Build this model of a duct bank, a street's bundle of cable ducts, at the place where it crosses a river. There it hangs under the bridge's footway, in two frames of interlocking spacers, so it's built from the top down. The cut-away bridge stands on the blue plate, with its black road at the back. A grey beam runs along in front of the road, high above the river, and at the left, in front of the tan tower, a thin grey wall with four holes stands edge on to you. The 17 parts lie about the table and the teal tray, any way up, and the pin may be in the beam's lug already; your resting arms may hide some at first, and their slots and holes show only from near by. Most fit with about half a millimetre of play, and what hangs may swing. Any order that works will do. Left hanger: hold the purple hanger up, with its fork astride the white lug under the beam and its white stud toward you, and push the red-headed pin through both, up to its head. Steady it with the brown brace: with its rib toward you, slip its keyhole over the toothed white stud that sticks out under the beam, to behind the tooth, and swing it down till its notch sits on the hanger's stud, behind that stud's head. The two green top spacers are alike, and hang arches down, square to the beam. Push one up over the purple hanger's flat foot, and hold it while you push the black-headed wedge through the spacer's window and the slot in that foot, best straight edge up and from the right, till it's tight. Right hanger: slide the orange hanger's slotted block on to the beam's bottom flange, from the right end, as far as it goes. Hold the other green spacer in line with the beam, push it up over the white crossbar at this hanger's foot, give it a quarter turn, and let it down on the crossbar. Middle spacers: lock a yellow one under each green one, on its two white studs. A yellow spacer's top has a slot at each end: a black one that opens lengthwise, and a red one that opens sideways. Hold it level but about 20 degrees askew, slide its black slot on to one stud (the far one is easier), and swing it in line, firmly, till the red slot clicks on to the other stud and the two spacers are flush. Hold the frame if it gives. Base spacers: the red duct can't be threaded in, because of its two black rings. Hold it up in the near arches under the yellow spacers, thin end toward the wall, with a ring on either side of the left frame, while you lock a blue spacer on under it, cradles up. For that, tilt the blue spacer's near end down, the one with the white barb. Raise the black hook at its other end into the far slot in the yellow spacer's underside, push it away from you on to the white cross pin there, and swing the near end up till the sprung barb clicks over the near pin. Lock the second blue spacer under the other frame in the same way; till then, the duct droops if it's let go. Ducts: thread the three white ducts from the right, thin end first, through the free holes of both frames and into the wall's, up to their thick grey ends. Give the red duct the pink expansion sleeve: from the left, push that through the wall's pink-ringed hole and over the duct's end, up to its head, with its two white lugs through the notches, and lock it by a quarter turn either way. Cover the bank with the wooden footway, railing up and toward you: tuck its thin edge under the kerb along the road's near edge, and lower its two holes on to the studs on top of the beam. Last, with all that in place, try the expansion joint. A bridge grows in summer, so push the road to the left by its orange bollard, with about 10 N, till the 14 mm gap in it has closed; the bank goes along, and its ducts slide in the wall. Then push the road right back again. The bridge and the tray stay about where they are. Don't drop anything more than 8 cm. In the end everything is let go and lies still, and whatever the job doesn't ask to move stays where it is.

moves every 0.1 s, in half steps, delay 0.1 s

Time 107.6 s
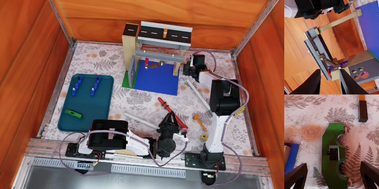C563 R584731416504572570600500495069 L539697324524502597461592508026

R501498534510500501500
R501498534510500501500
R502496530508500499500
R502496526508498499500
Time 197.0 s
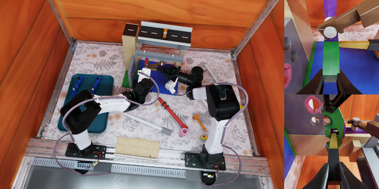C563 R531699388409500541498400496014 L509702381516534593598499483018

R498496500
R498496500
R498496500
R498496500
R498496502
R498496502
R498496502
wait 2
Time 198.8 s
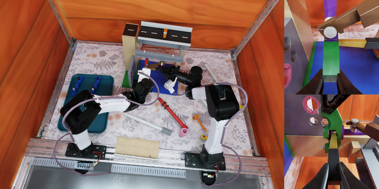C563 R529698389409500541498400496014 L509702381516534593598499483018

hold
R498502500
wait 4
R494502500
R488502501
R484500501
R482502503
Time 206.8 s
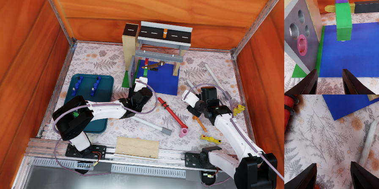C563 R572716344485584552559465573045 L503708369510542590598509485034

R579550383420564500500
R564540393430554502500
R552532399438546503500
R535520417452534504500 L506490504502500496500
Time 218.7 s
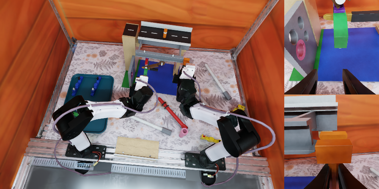C563 R560681383517501599599501483012 L504705370511540591599506485034

hold
hold
R500500500
R498498500
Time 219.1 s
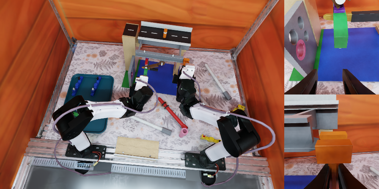C563 R560681383516502599599500484012 L504705370511540591599506485034

hold
hold
R502498502
R500500502
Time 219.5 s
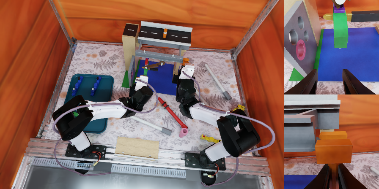C563 R559681383516502599599500484012 L504705370511540591599506485034

hold
hold
R500496500
R498496500
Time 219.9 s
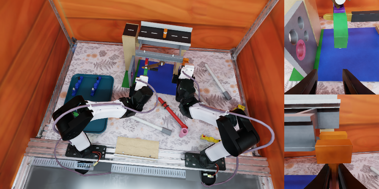C563 R559682384516502599599500484012 L504705370511540591599506485034

hold
hold
R498500500
hold
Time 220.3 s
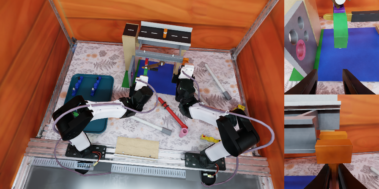C563 R559681384517501599599500483012 L504705370511540591599506485034

hold
R498500500
hold
R496500500
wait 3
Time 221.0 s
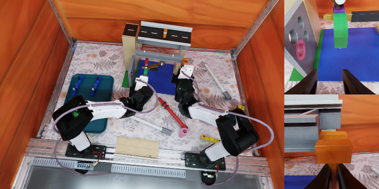C563 R558681384517502599599500483012 L504705370511540591599506485034

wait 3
R494498500
R490498501
R484498503
R480500504
R480500502
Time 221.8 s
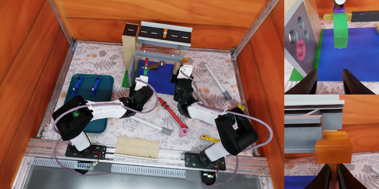C563 R557681384518502598598501482012 L504705370511540591599506485034

R478500502
R480500502
R486500501
R492500501
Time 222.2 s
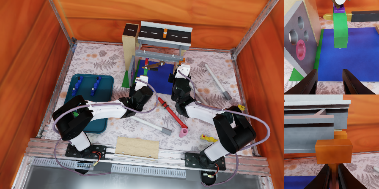C563 R555681384518501598598501482012 L504705370511540591599506485034

R496500500
hold
hold
R496500500
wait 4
R498500500500500500514
R498500500500500500510
R498500498500500500508
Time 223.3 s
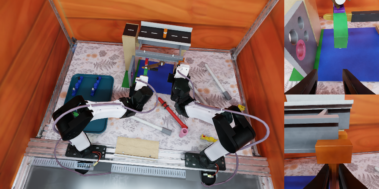C563 R553681384517501599599501483017 L504705370511540591599506485034

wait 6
R506500496502500498500
R507502493504500496500
R505496490509500491500
R507494487513500485500
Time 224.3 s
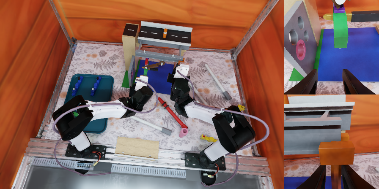C563 R553680384517500599599501483021 L504705370511540591599506485034

R503498486512498481500
R497500486512496481500
R493498489513494483500
R489496489513494483500
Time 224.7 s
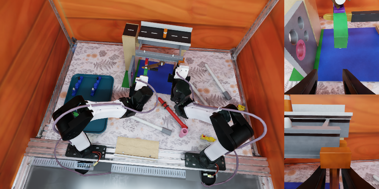C563 R553678384517493598598497483021 L504705370511540591599506485034

R489494487513494483500
R487490489511496489500
R485484491509498493500
R486480495510498499500
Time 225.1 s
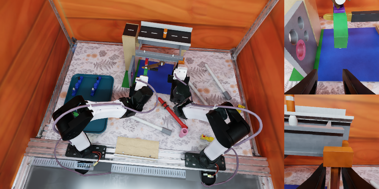C563 R553678383517488598598491482021 L504705370511540591599506485034

R490480497508500501500
R486480499508498501500
R480480500506498502500
R478480500506496502500
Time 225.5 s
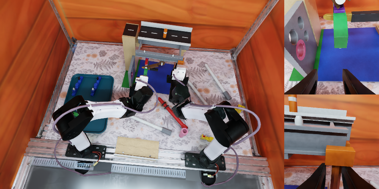C563 R552678383517487598598490481021 L504705370511540591599506485034

R474482500506496502500
R472482502506496500500
R472482502506496500500
R474482502506496500500
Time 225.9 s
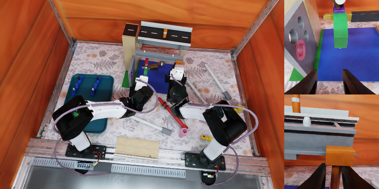C563 R550678383518487597598491480021 L504705370511540591599506485034

R476482502506496502500
R478482502506496502500
R478486502504496500500
R478490504
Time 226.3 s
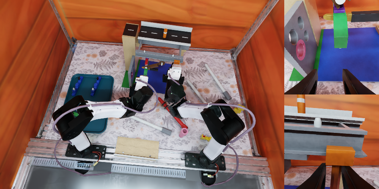C563 R547678384518486597598491481021 L504705370511540591599506485034

R476494504502496498500
R476494504500496496500
R478494504
R476494504
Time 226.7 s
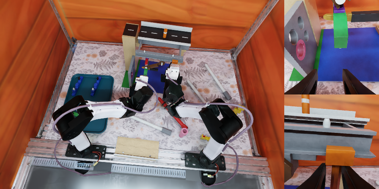C563 R545678384518486597598491481021 L504705370511540591599506485034

R474494504
R474494504
R476494504500494498500
R480494504
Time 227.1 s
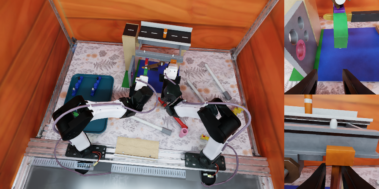C563 R543678384518487597598491480021 L504705370511540591599506485034

R482494503
R484494503
R484494503
R484494503
R484494503
R486494503
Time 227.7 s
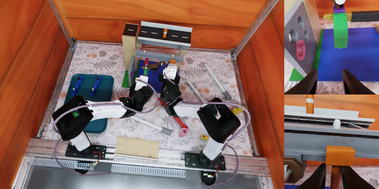C563 R542678385518487597598491480021 L504705370511540591599506485034

R488494503
R488496503
R488494503
R500490498506492502500
R513484493510488503500
R513486493510488503500
R509486491510488503500
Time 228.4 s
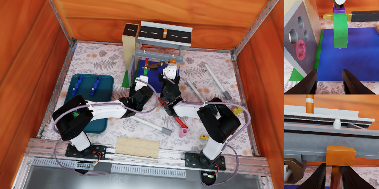C563 R542678385518487597598491481021 L504705370511540591599506485034

R507486489508490503510
R507486489508492503510
R511486489508494503505
R517486489506496505500
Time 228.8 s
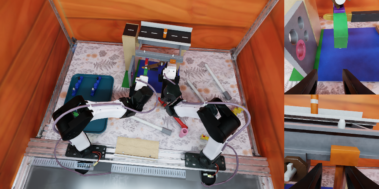C563 R541678385514486598598490485031 L504705370511540591599506485034

R515486489506498505500
R515486491504502504500
R515486493504504506500
R516488495504506504500
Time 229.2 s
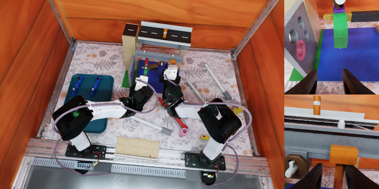C563 R541678384510485598599490488031 L504705370511540591599506485034

R516488497504506504500
R514488499502506504500
R511494489500508502500
R511500481498510502500
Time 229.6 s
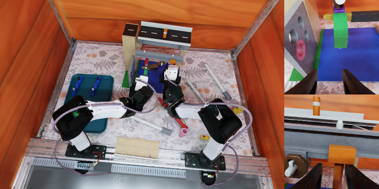C563 R541678383510484598599490488031 L504705370511540591599506485034

R504502472498508500500
R497506468498508500500
R492520471494504496500
R488540477489504491500
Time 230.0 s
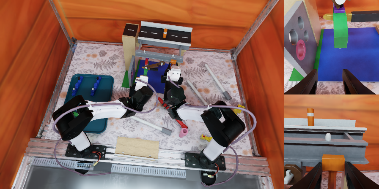C563 R543673380514480597599496485031 L504705370511540591599506485034

R489552483485504487500
R487552487483504485500
R483552489483502485500
R483554487483502485500
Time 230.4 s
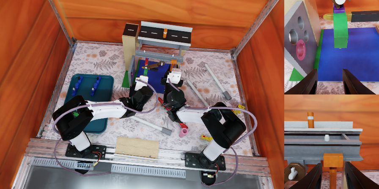C563 R543672377515479597599498484031 L504705370511540591599506485034

R481554488483502483500
R483552491483502483500
R486550497483502483500
R488548499483502485500
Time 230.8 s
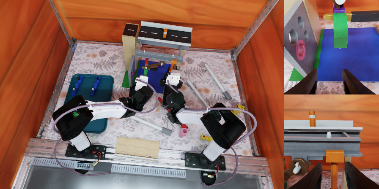C563 R542673375515479597599497484031 L504705370511540591599506485034

R488548499483502485500
R488548499483502485500
R486550501483502483500
R488548503483502485500
